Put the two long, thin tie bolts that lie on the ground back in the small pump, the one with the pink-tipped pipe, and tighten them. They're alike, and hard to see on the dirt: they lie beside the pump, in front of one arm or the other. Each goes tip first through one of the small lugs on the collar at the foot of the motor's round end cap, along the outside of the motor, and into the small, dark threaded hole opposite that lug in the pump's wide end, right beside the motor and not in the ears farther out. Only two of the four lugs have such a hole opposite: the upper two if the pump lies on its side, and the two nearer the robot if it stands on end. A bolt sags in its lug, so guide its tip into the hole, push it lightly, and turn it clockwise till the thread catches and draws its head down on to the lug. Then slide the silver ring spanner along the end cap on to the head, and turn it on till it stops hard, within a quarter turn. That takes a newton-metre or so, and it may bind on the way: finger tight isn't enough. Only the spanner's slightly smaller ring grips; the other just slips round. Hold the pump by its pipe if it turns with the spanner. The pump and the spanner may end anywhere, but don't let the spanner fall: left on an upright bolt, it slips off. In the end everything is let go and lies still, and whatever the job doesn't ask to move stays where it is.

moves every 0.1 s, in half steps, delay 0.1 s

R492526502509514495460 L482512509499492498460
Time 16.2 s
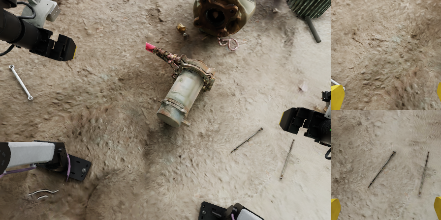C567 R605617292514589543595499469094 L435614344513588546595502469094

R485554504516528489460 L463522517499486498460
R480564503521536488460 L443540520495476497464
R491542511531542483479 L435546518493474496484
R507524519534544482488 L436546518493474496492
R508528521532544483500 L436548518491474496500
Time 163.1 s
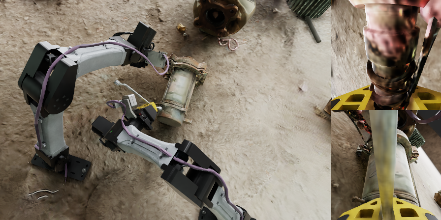C567 R505660325556515582560425473008 L495669385517577561480564426027

R500494500
hold
hold
R500504500
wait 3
R501502502
R504504505
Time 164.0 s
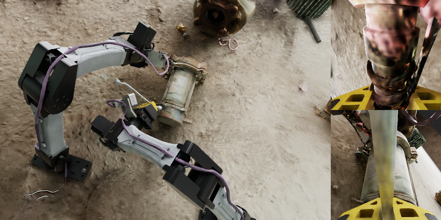C567 R505658325555515582561426472008 L495669385517577561480564426027

R504504505
R503500503
R499494502
R501494502
R500494500
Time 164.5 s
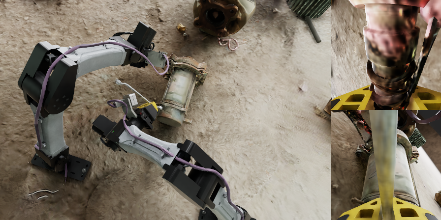C567 R505660326555515582561425473008 L495669385517577561480564426027

R500494500
R500494500
R500494500
hold
hold
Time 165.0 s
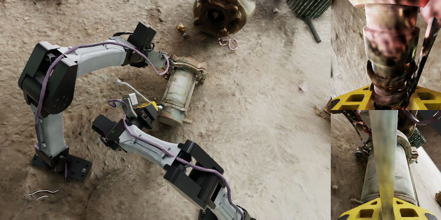C567 R505659326555515582561426473008 L495669385517577561480564426027

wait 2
R498498507502498501492
R497496513
R500496515504500505492
R500494515504500507492
R499498511505500511492
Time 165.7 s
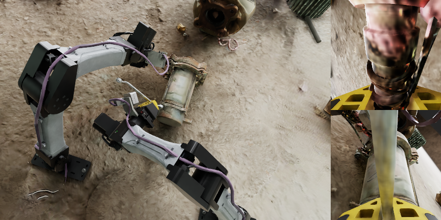C567 R506659327555515582562426472008 L495669385517577561480564426027

R498496507506498515492
R497496505507498519492
R499494504508498521492
R497494505508498521492
R497494505508498521492
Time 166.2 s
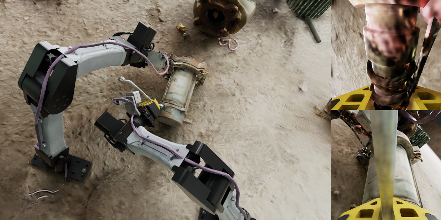C567 R507658327553518583568432471008 L495669385517577561480564426027

R499496504510498520492
R499496504510498522492
R499496504510498522492
R497494505508498523492
R501494504508498523492
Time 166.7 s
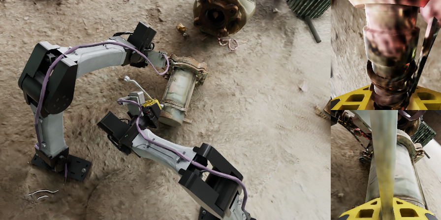C567 R507657327550520584575441470008 L495669385517577561480564426027

R504494501508498523492
R502496501507498519492
R501498504505500511492
R499498504505502505492
R499498504505502505492
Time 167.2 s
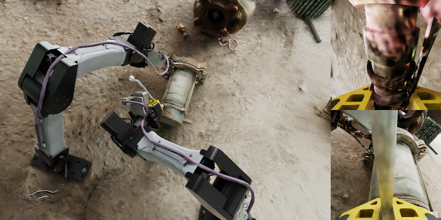C567 R508657327547523585580448470008 L495669385517577561480564426027

R499498504505502503492
R499498504505502503492
hold
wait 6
R495496505509498516492
R492494508512496530492
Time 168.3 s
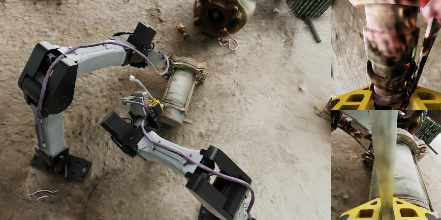C567 R508657327547522585580449469008 L495669385517577561480564426027

R496492507515494539492
R499492504512492544492
R502492506512492549492
R502492506513490553492
R505494505511494545492
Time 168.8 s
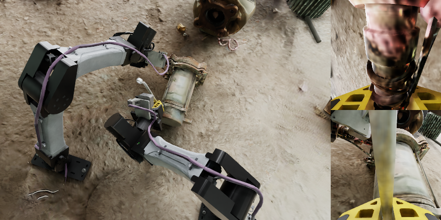C567 R509656326542522588588466466008 L495669385517577561480564426027

R507498502506496536492
R505500503503498526492
R503500503502498522492
R503500503502498520492
R501500504501498518492
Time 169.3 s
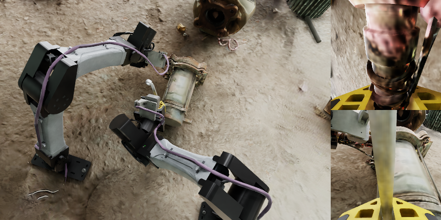C567 R511655325538523589592479466008 L495669385517577561480564426027

R501502504500498515492
R501502504499498513492
R501502504499498513492
R499502504499498511492
R499502504498498509492
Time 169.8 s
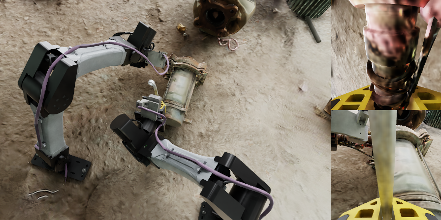C567 R511655325538524589592483466008 L495669385517577561480564426027

R499502504500498506492
R497502505
R497502505
R497502503
R497502503
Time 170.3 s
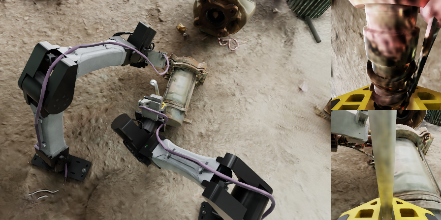C567 R511655325537525590593486466008 L495669385517577561480564426027

R497502503
R497502503
R491496507504494515492
R486492510511488530492
R496494507513488538492
R502494506514490542492
R502494506514492544492
R501496504516492543492
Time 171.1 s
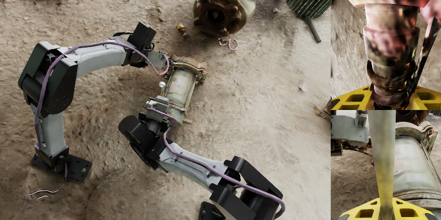C567 R513655325529526592595501469008 L495669385517577561480564426027

R501496504517494545492
R501496504517494547492
R501496504518496549492
R503496503518496549492
R503498503512498530492
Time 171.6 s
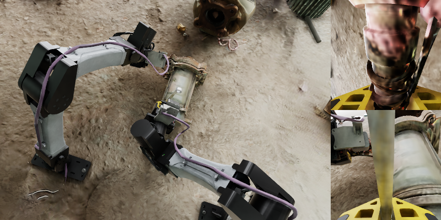C567 R515655324520525595592528473008 L495669385517577561480564426027

R503500503506498515492
R502502501504500505492
hold
hold
hold
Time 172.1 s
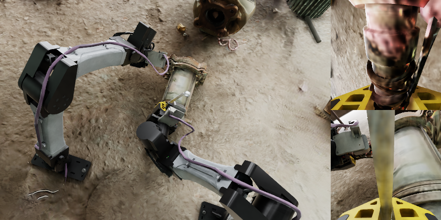C567 R516656324516524596589538475008 L495669385517577561480564426027

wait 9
R504504501496502487492
R506508498494502477492
R503506497492504471492
R501504496491504467492
R496504495490506465492
R495502491491506467492
R492500486495504474492
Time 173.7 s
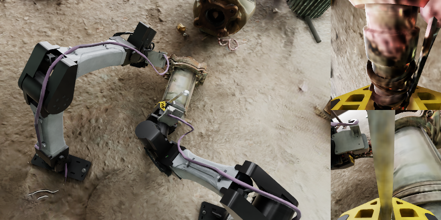C567 R516655324517526595590536474008 L495669385517577561480564426027

R489500482499504482492
R490500478500502485492
R491502476500502485492
R489502474493504469492
R484502471488506451492
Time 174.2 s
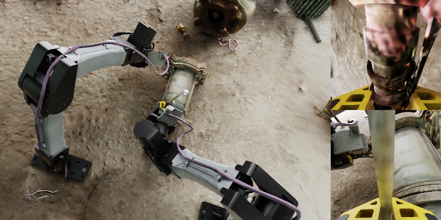C567 R516655324519526595589535473008 L495669385517577561480564426027

R484504473482506436492
R489508476478506427492
R494522477473506418492
R495534476469506411492
R493536475468504409492
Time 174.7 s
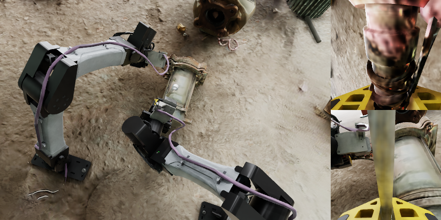C567 R512651324526527593593519468008 L495669385517577561480564426027

R493530475470504409492
R493526475470504409492
R493524475470504409492
R493522475472504408492
R497520474472504408492
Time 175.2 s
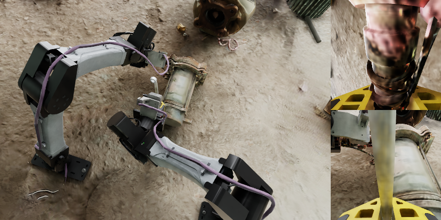C567 R509653325538528588593485465008 L495669385517577561480564426027

R498520471472502406492
R496516472472502406492
R498514469472502406492
R498512469474500406492
R498510471480498421492
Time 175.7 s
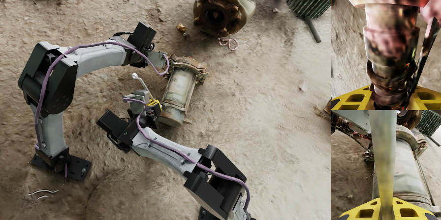C567 R507656326550526583581453466008 L495669385517577561480564426027

R497508476486496435492
R491502482492494450492
R488502487494494456492
R487502489494492458492
R486502487495492460492
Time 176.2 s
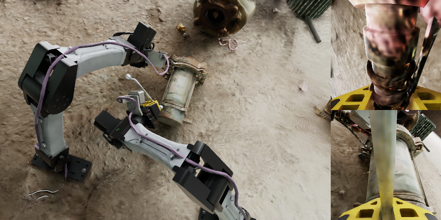C567 R507658326554523581574442467008 L495669385517577561480564426027

R489502482495492460492
R490504480495494460492
R493504481496494462492
R493502481496494462492
R493502483497494466492
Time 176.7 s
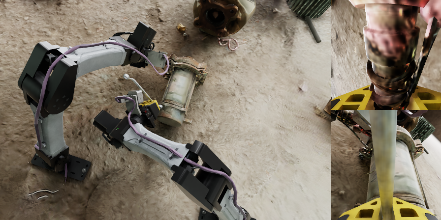C567 R506658327554522581572438468008 L495669385517577561480564426027

R496498485497496474492
R499496490499498482492
R503494497499500490492
R502492501
R501494502
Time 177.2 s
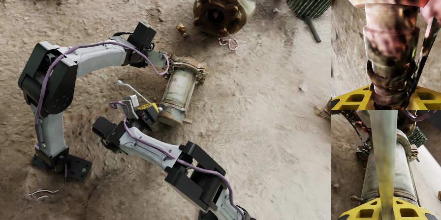C567 R506659324555516582563428472008 L495669385517577561480564426027

R501496502
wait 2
R499498504
R498498507499498504492
R497498505
R497498503
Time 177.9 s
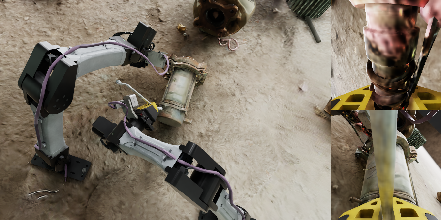C567 R505658325554515583563427472008 L495669385517577561480564426027

R500494500
R502494499
R503494497
R503494497
R503492497
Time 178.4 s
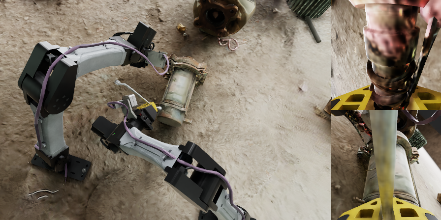C567 R505659325554515583562427473008 L495669385517577561480564426027

R502490499
R500494500
hold
R500508500
R500508500
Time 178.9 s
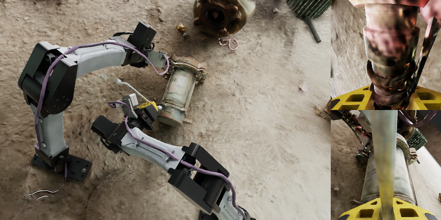C567 R505657325553515583564429472008 L495669385517577561480564426027

R500506500
R500504500
hold
hold
R504504505
R507506509
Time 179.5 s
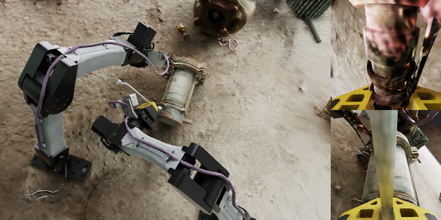C567 R505658325553516583565429473008 L495669385517577561480564426027

R507504509
R504498507
R502492506
R503492503
R503492503
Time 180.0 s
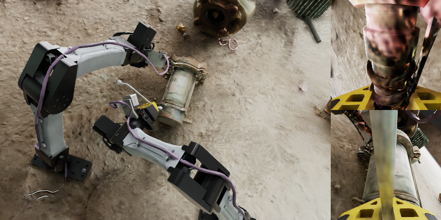C567 R505659325553516583564427474008 L495669385517577561480564426027

R503492503
R503492503
R501494502
hold
hold
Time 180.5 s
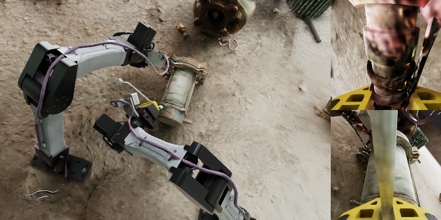C567 R506658326553516583564428473008 L495669385517577561480564426027

hold
R499500502
R501502504
hold
hold
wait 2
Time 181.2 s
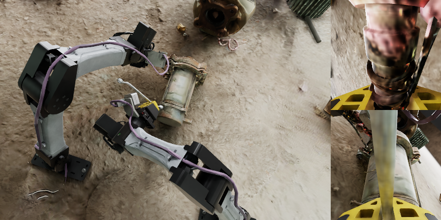C567 R506659326553516583564428473008 L495669385517577561480564426027

hold
hold
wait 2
R499498504
R496496509501500502492
R501494510
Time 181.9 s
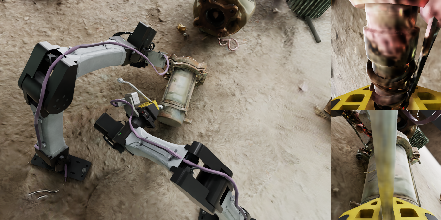C567 R506659327553516583564428473008 L495669385517577561480564426027

R503494510504500505492
R502494508505500511492
R500494506506500515492
R500494506507500517492
R502494506508500521492
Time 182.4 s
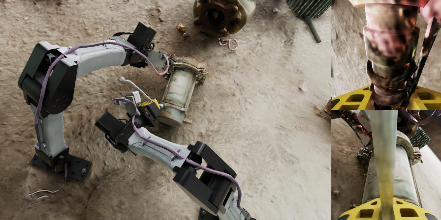C567 R506658327552518583567431473008 L495669385517577561480564426027

R502492506510500522492
R502492506511500524492
R502492506511500524492
R502492506511500524492
R502492506511500524492
